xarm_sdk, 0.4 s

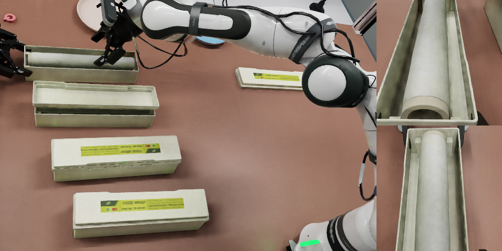R 608 74 89, -3 56 -83, 100 5 0, 88. L 602 250 32, 5 -86 -50, -100 -5 0, 81. Camera -113 183 892, 48 -36 -80, -17 -93 32
right.set_servo_cartesian([608.4, 73.7, 88.8, -179.8, -34.0, 92.6])
right.set_gripper_position(841)
left.set_servo_cartesian([601.8, 250.3, 32.2, -179.6, -59.8, -87.5])
left.set_gripper_position(771)

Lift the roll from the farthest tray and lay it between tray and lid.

right.set_servo_cartesian([607.4, 74.8, 88.0, -179.8, -34.0, 92.4])
right.set_gripper_position(811)
left.set_servo_cartesian([601.7, 250.4, 32.3, -179.7, -59.9, -87.3])
left.set_gripper_position(383)
